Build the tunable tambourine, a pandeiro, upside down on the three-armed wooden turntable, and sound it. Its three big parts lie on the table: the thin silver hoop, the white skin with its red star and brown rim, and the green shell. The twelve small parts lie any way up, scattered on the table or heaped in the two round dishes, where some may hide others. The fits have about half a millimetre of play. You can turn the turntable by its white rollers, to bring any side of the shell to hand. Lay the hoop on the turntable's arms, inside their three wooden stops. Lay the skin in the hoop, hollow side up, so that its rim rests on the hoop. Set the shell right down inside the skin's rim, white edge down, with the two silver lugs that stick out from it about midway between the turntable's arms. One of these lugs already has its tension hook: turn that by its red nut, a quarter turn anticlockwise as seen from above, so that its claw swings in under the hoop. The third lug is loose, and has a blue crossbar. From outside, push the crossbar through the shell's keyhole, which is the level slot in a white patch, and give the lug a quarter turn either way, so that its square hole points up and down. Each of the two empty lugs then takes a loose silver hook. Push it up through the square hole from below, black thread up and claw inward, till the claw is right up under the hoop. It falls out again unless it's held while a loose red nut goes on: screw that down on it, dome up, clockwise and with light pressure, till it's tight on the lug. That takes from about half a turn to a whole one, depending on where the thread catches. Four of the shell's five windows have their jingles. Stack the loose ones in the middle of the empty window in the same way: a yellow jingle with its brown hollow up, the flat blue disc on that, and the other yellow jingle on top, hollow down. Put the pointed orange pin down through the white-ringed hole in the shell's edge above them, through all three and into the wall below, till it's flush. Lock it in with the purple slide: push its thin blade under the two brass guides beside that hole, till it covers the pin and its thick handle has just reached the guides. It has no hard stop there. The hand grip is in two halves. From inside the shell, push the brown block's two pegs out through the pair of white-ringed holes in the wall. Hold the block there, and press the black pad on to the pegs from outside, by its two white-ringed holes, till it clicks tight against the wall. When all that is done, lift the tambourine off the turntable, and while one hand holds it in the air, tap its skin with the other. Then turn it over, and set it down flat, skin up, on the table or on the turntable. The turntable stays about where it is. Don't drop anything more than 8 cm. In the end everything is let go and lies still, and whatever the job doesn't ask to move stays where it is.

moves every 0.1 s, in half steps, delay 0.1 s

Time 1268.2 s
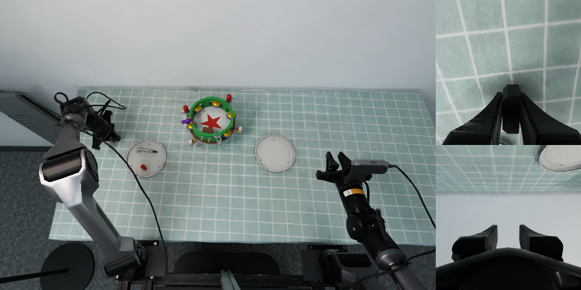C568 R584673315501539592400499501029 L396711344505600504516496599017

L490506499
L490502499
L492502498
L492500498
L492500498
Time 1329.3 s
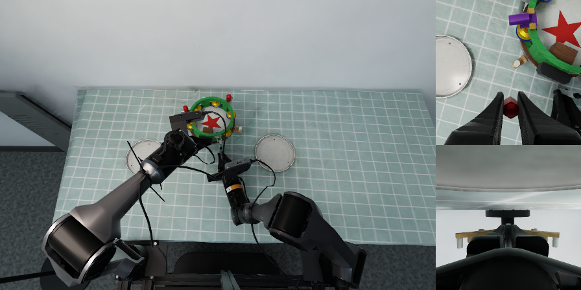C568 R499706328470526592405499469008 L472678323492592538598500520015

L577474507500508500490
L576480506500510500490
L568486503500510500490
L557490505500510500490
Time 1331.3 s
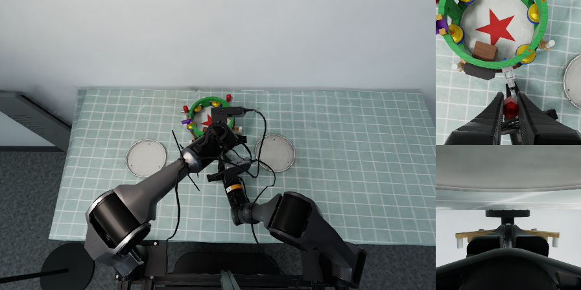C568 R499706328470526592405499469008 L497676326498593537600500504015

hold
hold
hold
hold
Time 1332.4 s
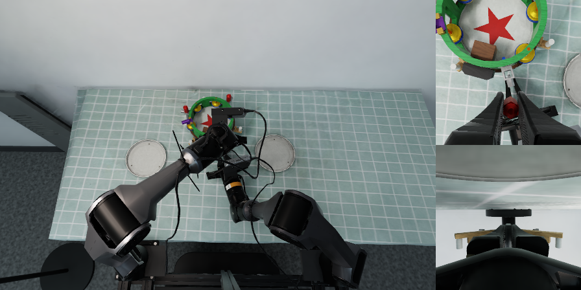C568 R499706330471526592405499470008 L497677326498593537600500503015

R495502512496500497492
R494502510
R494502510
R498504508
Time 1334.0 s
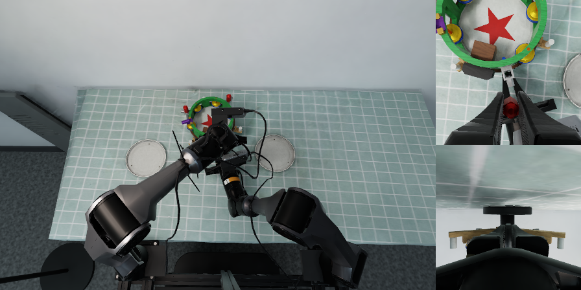C568 R497705333470527592405500469008 L497677326498593537600500503015

R503492501
R503494501
hold
hold
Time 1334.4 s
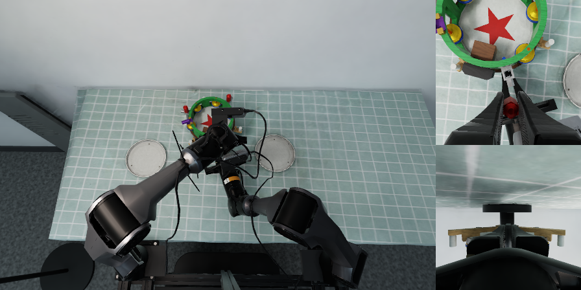C568 R497704333470527592405499469008 L497677326498593537600500503015

hold
hold
hold
hold
R502500499
hold
R502500499
R501500497
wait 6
R499498498
hold
R497498499
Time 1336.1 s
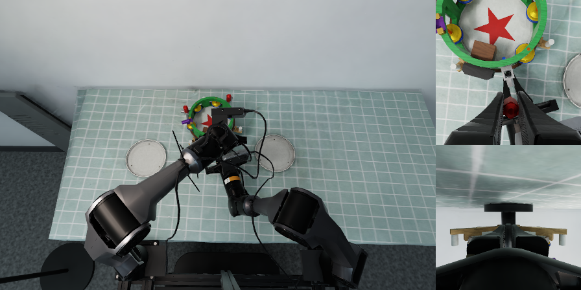C568 R498703333471527592405499470008 L497677326498593537600500503015

R497498499
hold
R498496501
R498496501
R497496499
R499496498
hold
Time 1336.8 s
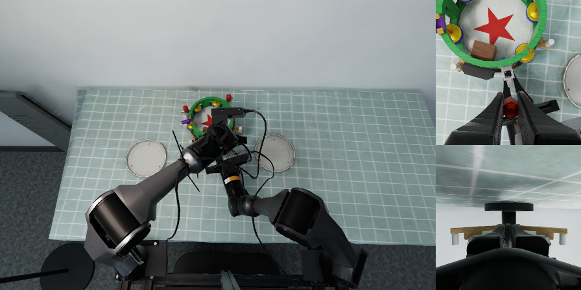C568 R498703333471528592405499470008 L497677326498593537600500503015

hold
hold
hold
hold
R497500499
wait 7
R498498501
hold
hold
hold
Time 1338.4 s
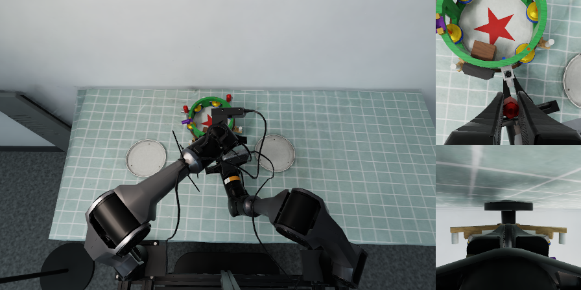C568 R498702333471528592405499470008 L497677326498593537600500503015

R497498502
R498498501
R498498501
R500498500
hold
R500496500
R500496500
R500496500
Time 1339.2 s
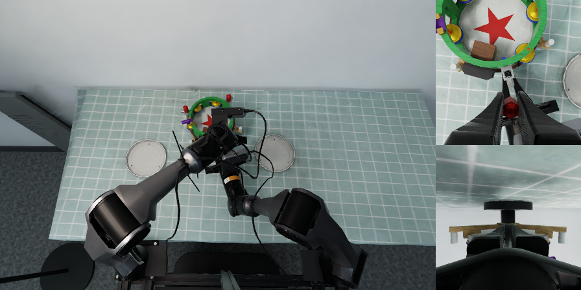C568 R497702333471528592405499470008 L497677326498593537600500503015

R500496500
R500496500
hold
hold
hold
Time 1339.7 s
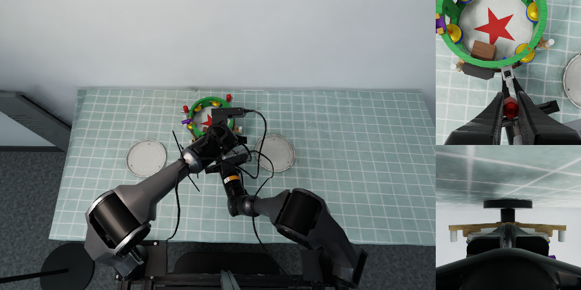C568 R497701333471527592405499470008 L497677326498593537600500503015

hold
hold
R502500499
hold
R503500501
R503500501
hold
R503498501
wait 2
R502498499
hold
R503498501
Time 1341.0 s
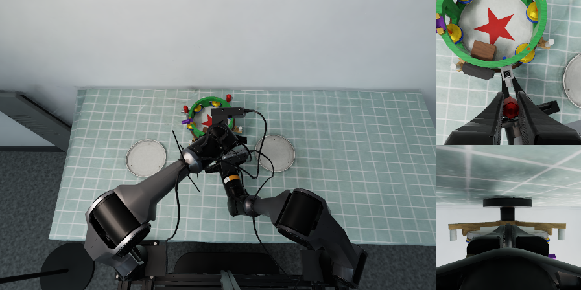C568 R497701333471527592405499470008 L497677326498593537600500503015

hold
R502500499
hold
hold
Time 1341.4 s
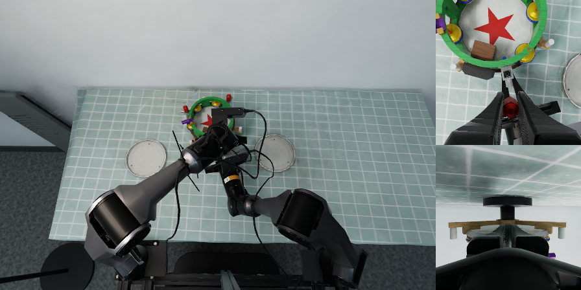C568 R497700333471527592405499470008 L497677326498593537600500503015

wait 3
R502500499
R503498501
hold
R500498500502500499492
hold
R500496500
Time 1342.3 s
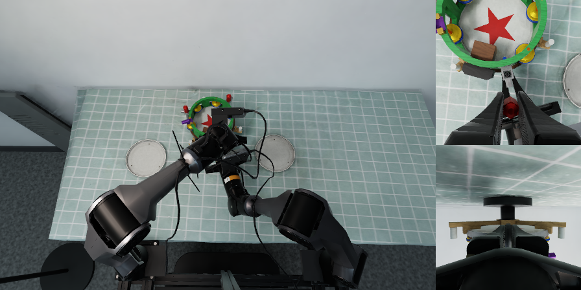C568 R497700333471528592405499470008 L497677326498593537600500503015

R501496502503500501492
R501496502
R499496503505500502492
R498494501
R498496501
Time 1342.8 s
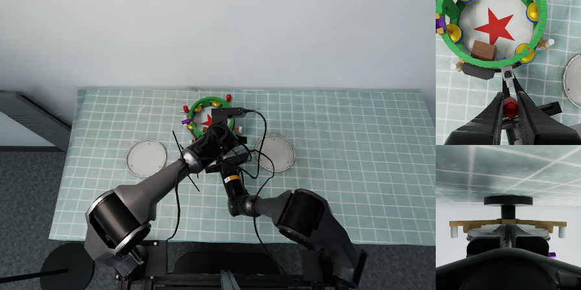C568 R498700333471527592405500470008 L497677326498593537600500503015

R498500501
hold
hold
R497502499
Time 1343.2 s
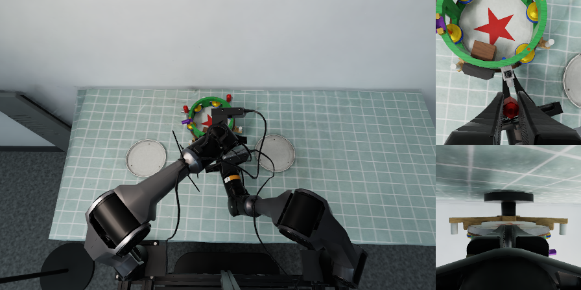C568 R498699334471525592405500470008 L497677326498593537600500503015

hold
R499500498
hold
hold
R500498500
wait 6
R499498503501500502492
hold
R498496501
R498496501
hold
R500496500
R500494500
R500494500
R501494502
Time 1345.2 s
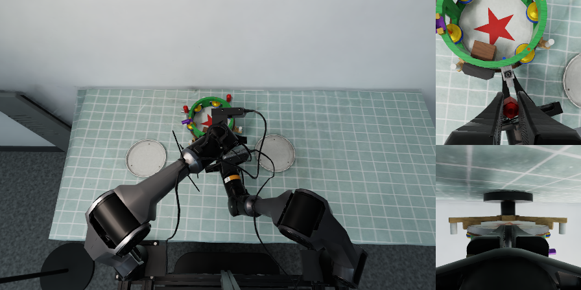C568 R497698334471525592405499470008 L497677326498593537600500503015

hold
R500496500
R500496500
R500496500
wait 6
R500500500
hold
hold
hold
L497500511502492499490
R501500502 L494500522503486501490
L494498531503480501490
L492500534503478501490
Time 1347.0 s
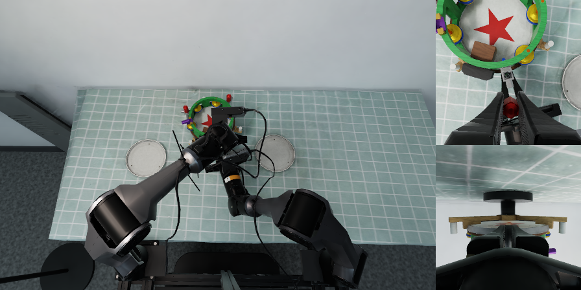C568 R497698334471525592405499470008 L498676327498593538600499506015

R501498502 L490504528501482502490
R498498501 L489504525501484502490
R498500501 L489504525500484504490
R499498503 L489504525500484504490
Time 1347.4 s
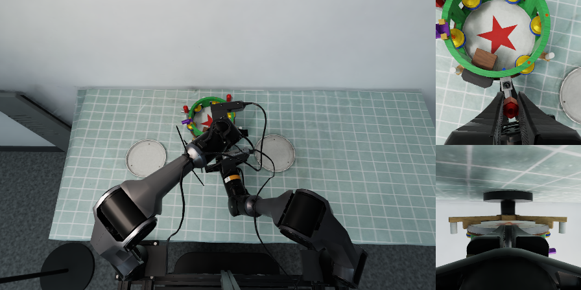C568 R497698334471525592405499470008 L498676330496592538599499514015

L488504520500486504490
L488506520501488502490
L488508520501488502490
L490506519501490502490
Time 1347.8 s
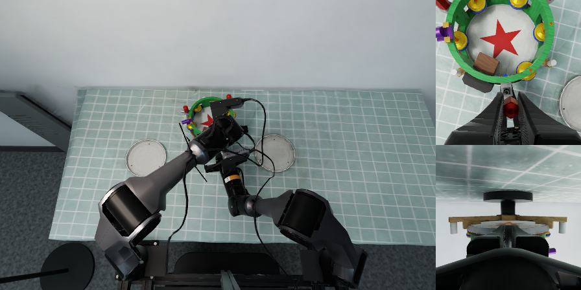C568 R497698334471525592405499470008 L497676332493592538598499519015

L492504514501492502490
L492504511500494504490
L491504509500494504490
L491504509
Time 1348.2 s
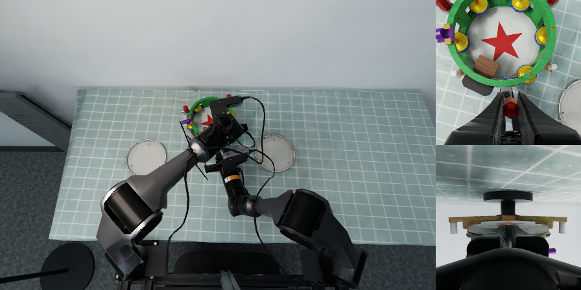C568 R497698334471525592405499470008 L497677334493592538598499522015

L490504508
L494502506
L496502505
hold
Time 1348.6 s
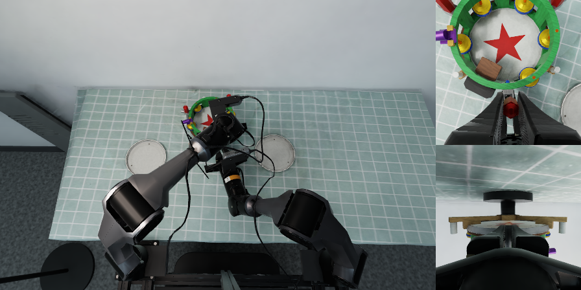C568 R497698334471525592405499470008 L496677334491592538597500523015

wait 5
L498502501
hold
L498504501
L498506501
L500508500
L500510500
L500512500
L500514500
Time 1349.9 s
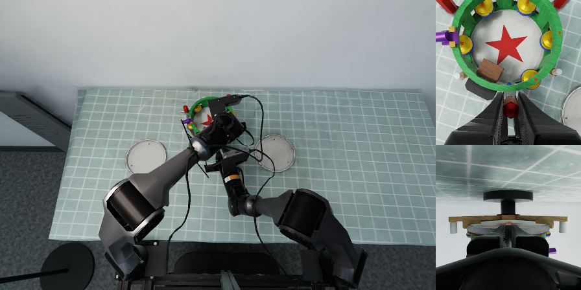C568 R497698334471525592405499470008 L496677335490592538597500524015

L500514500
L500514500
L500514500
L502514499
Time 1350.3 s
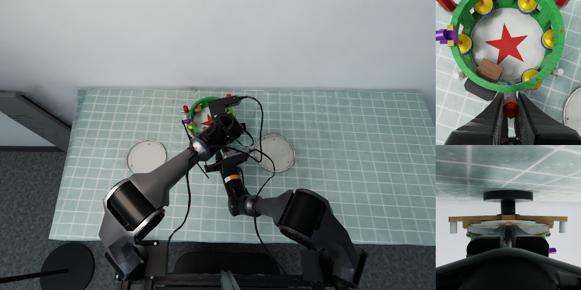C568 R497698334471525592405499470008 L495679335490592538597501524015

L503514501
L503512501
L502512499
L502514499
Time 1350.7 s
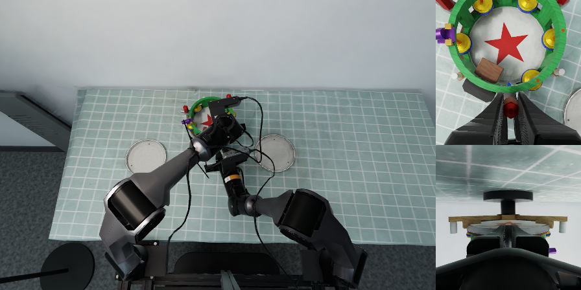C568 R497698334471525592405499470008 L496680335490592538597501524015

L502514499
L502512499
L502508499
L502508499
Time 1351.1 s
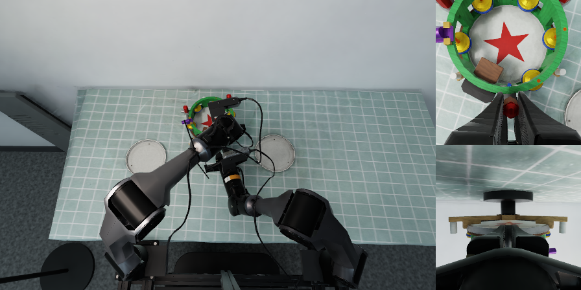C568 R497698334471525592405499470008 L496681335490592538597500524015

L502508499
L502508499
L502506499
L500500500
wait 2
